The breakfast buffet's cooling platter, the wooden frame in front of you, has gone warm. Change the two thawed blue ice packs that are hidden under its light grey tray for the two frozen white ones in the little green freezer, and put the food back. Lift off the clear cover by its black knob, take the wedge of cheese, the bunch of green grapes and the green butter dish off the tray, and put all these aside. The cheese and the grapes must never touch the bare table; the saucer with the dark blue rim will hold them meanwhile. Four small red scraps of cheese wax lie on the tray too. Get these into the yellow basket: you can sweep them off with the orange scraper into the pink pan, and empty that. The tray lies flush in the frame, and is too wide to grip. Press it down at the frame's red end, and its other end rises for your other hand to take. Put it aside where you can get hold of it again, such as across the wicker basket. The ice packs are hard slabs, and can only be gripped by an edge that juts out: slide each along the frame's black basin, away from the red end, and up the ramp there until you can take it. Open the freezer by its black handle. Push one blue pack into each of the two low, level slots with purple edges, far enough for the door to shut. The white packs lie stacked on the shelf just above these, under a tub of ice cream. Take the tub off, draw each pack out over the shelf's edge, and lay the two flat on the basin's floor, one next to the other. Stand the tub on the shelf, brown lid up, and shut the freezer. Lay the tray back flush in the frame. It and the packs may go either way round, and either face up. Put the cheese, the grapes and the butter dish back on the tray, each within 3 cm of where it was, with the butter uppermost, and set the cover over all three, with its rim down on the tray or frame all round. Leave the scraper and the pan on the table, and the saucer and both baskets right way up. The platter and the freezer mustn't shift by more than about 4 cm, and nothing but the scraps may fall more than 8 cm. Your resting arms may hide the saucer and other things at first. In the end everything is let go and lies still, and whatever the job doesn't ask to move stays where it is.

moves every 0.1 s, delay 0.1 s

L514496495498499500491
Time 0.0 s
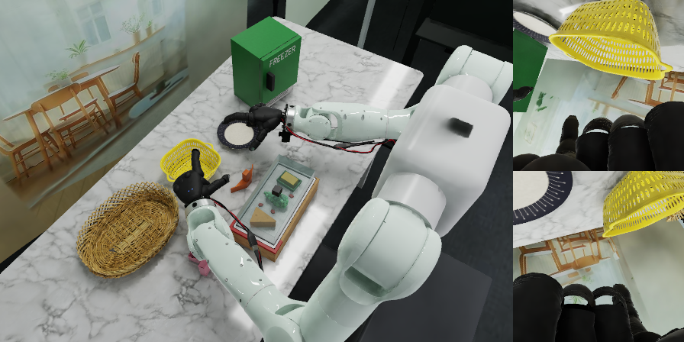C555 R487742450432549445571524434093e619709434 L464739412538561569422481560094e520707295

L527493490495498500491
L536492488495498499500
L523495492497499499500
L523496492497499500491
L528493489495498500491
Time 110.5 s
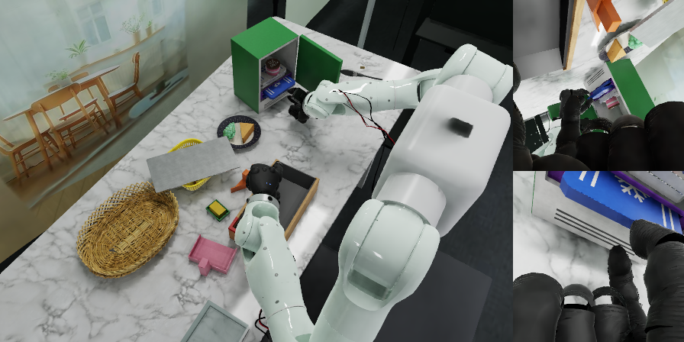C555 R528750506459500591500400500007e623696453 L507740406512590542489459591058e523701279

R493501509497500497500
R487500514
R489500512
R491500509
R492500508
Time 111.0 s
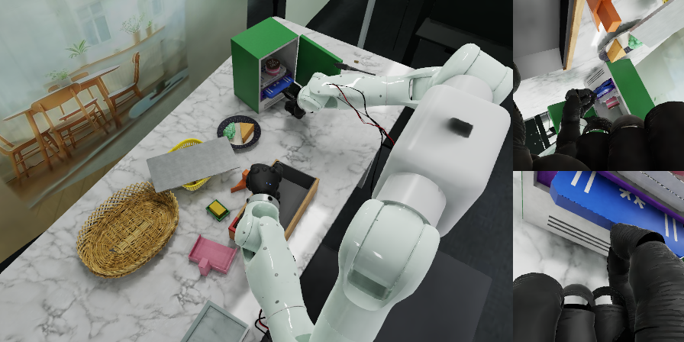C555 R524751511460505591496400503000e618696454 L507740406512590542489459591058e523701279

R492500508
R493500507
R494500505
R496500503e495504497
R496501503e495504496
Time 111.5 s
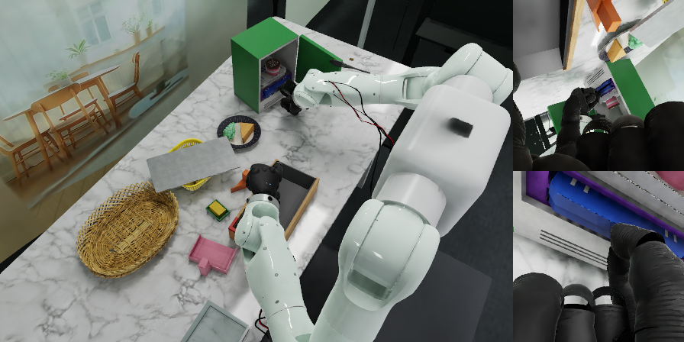C555 R521751514460505591496400503000e614696454 L507740406512590542489459591058e523701279

R496501505
R496500505
R497498503
hold
hold
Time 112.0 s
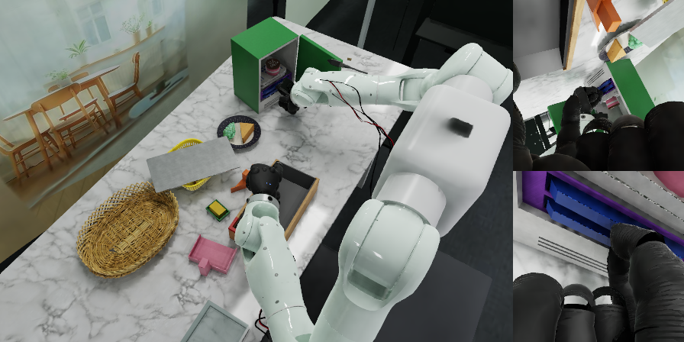C555 R519751515460505591496400504000e613697453 L507740406512590542489459591058e523701279

hold
R506493489
R513487477
R515487473
R511491480
R506495490504496493514
R503496496508493487508
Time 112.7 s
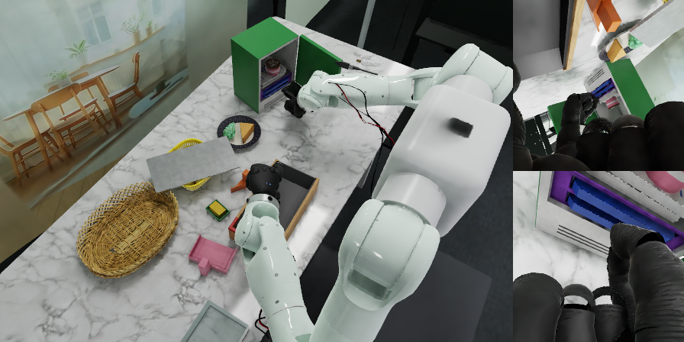C555 R524746507459505591494400502001e619695454 L507740406512590542489459591058e523701279

R500497497508490485510
R500497497508490485508
R501496498509490485511
R500497497509490486509
R501497499509490485512
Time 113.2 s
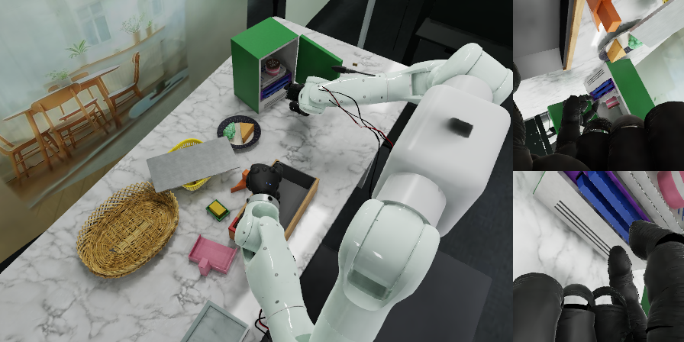C555 R525744506446503584470406484016e617692457 L507740406512590542489459591058e523701279

R501498498508490485509
R501497499509491485512
R501497499509491485510
R501497499508490485512
R502497500509490485509
